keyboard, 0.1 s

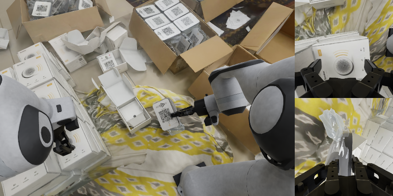R 144 742 277, -84 54 -5, -46 -75 -47, 23. L -265 555 128, 2 100 -1, 39 -1 -92, 85. Camera 865, 1 90 44, 100 -1 0

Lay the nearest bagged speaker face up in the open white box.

R> a11 r15 w1 k1 q1 l1 x23
